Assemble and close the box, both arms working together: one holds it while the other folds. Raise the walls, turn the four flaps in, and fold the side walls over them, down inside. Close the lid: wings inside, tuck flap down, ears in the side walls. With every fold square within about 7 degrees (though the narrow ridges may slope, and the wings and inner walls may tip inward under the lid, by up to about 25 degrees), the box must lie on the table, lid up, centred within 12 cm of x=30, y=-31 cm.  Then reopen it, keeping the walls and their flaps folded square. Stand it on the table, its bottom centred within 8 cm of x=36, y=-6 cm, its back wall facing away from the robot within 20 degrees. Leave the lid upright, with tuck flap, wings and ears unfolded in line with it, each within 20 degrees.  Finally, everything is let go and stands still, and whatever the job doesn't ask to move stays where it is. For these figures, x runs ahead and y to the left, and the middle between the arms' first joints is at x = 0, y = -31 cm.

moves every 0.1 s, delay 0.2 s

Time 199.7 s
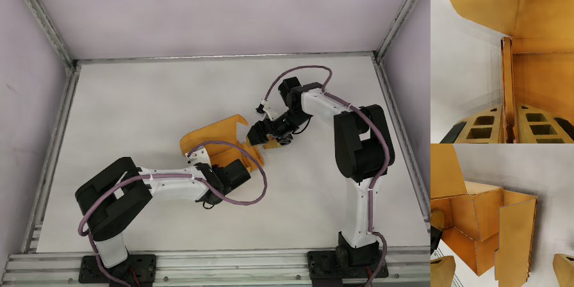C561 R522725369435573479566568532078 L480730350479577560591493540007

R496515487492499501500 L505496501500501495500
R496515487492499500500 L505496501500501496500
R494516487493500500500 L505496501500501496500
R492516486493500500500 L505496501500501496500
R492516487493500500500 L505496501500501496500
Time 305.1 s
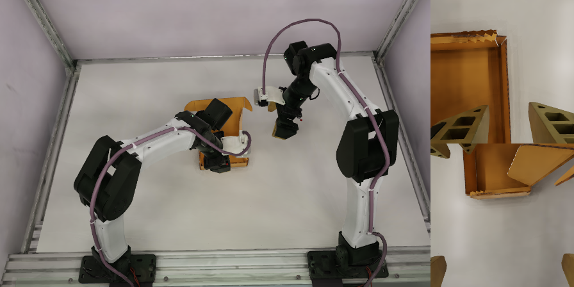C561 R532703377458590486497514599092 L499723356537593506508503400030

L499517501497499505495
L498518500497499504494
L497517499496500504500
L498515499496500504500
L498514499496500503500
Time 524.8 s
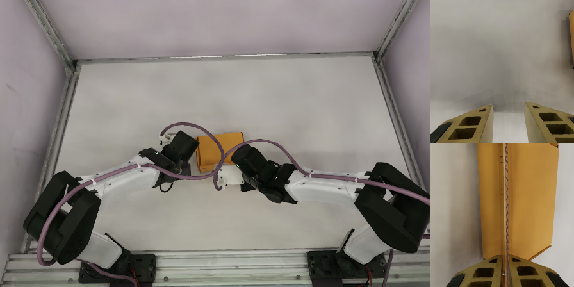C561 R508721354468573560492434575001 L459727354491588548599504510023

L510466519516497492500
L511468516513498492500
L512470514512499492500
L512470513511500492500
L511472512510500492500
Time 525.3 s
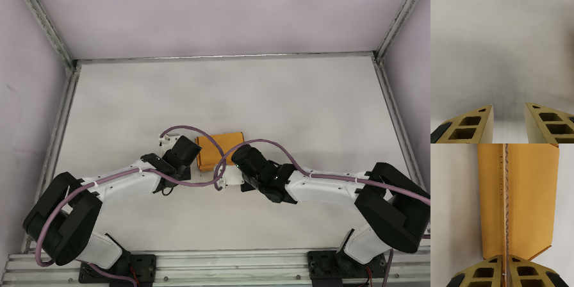C561 R508721354468573560492434575001 L458726356487583554599507513023

L508479510508500494500
L506487507505500496500
L505493505
L503496503
L502497502
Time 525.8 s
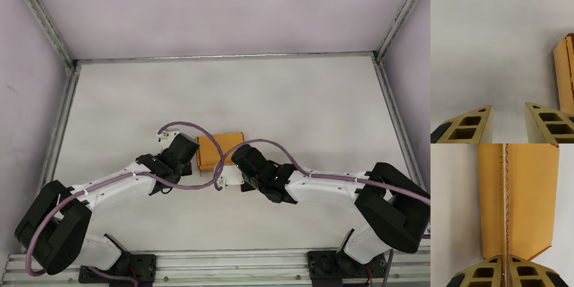C561 R508721354468573560492434575001 L460720358492578562599500514023

hold
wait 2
R502501498497500499500
R503502496495499498500
R503501496493499498500
R503500496493500498500
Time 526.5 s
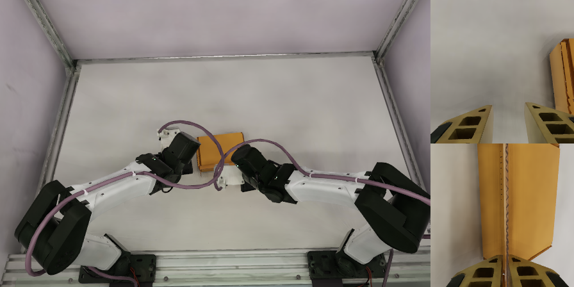C561 R508721354468574560491435576001 L461719359492578562599499514023

R504499498492500498500
R505499498491501498500
R506498498490501498500
R506498497489501498500
R506498497488500498500
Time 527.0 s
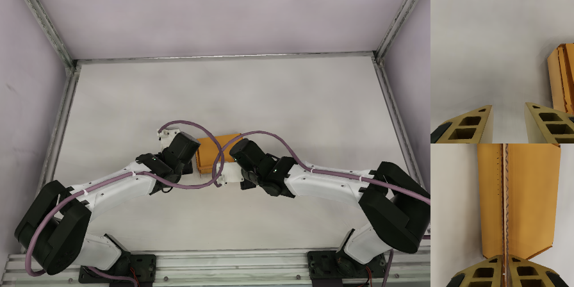C561 R508720353468578554489440580001 L461719359492578562599499514023

R506498498488500498500
R505499498487500497500
R505500497487500497500
R505503497486500496500
R506507496485500495500
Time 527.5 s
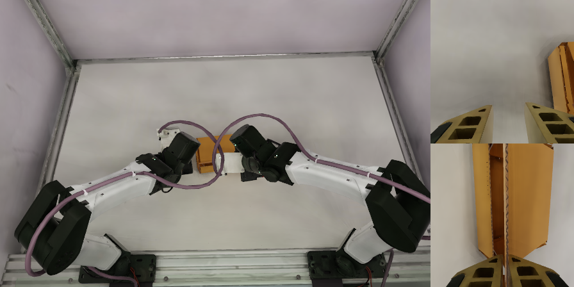C561 R508714355468583546490449585001 L461719359492578563599499514023

R506511496484500495500
R506513496484500494500
R507514496483500494500
R507513496483499494500
R507513496483499494500
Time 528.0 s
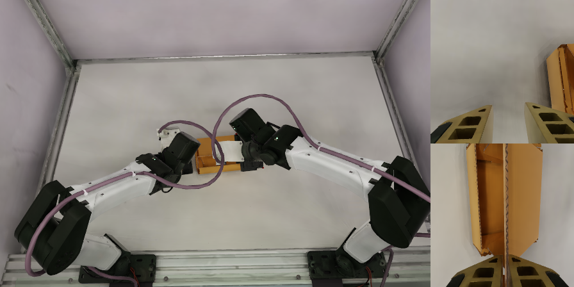C561 R507708356468587537491458590001 L461719359492578563599499514023

R506513495483499494500
R506513495483498494500
R506513495483498494500
R506513496483498494500
R506514495483498494500
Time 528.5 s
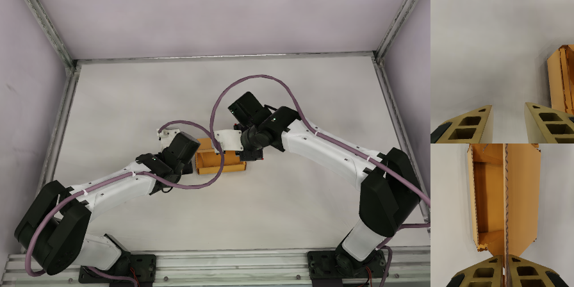C561 R507704358469591527491470595001 L461719359492578563599499514023

R506514495483497494500
R507514495482497494500
R507513496482497495500
R506514496482498495500
R505514496483498495500
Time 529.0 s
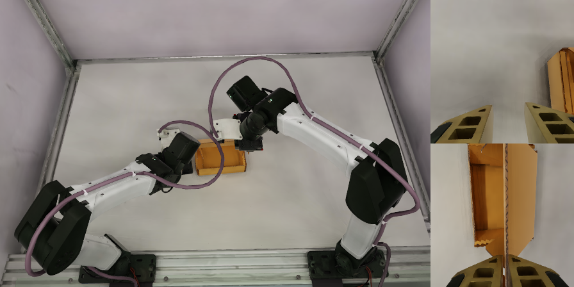C561 R507701361470594516491481598001 L461719359492578563599499514023

R504515497484498495500
R504516497485497495500
R505517497486498495500
R505518495488498496500
R505519494489498496500
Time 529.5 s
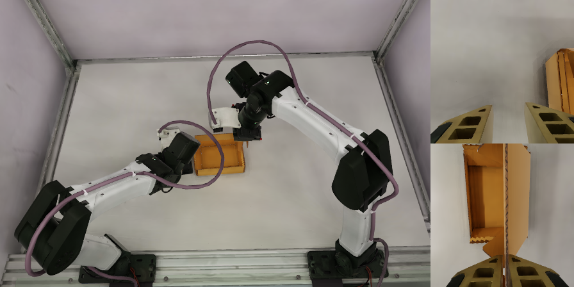C561 R506698365470595508491489599001 L461719359492578563599499514023

R504519496490498496500
R503519497491498496500
R504520496491498497500
R505521494491498496500
R505521494491498496500
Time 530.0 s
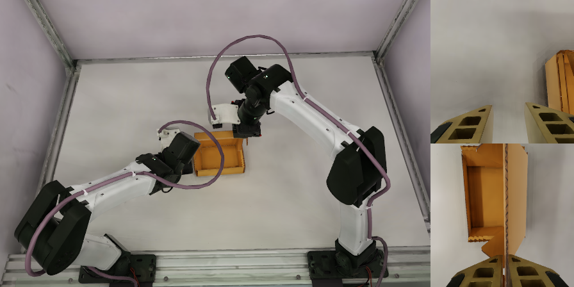C561 R506697366471595506491491599001 L461719359492578562599498514023

R504521494492498496500
R504521494492498496500
R504519495493499497500
R504514497495499497500
R503507498497500498500
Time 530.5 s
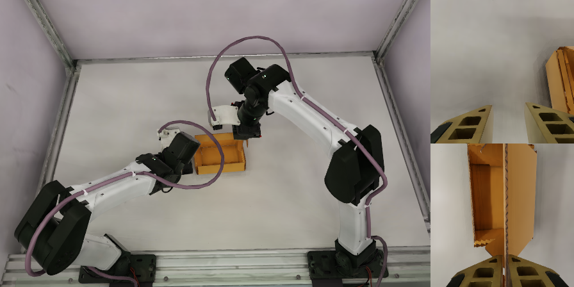C561 R506699365471596502490495599001 L461719359493578562599498514023

R502503497
R501500497
hold
hold
hold
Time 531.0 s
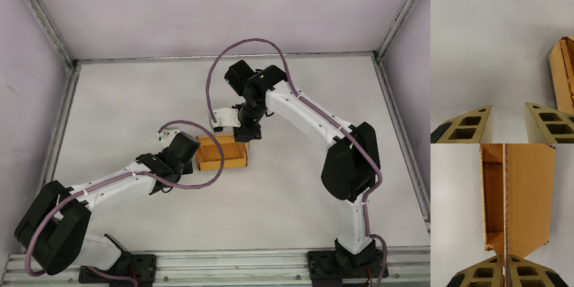C561 R507703365474596498489499599001 L461719359493578562599498514023

hold
hold
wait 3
R499498500
R499498500
R499498500
